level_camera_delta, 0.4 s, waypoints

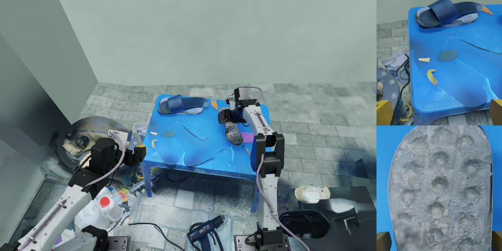R 192 915 674, -21 90 39, 97 16 16, 75. L -228 752 435, 31 51 80, 95 -10 -31, 76. Camera 974, -1 82 57, 100 2 0

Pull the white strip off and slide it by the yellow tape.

R451388480499545539483 L565541519521509493493
